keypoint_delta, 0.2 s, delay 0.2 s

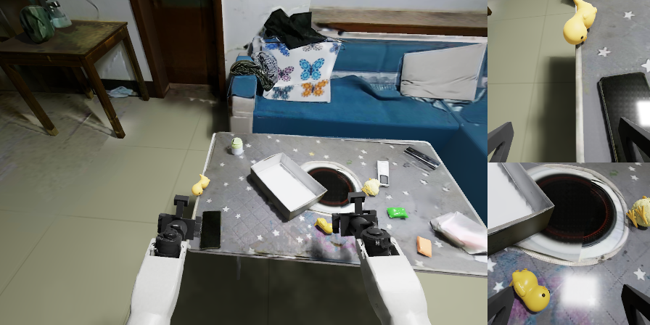R 357 719 442, 8 61 79, 99 -13 0, 89. L -210 740 440, -6 64 77, 99 15 -4, 89. Base. Camera 856, 0 72 69, 100 0 0

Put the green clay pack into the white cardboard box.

R500500500 L500500500504500500496499500 B518509505
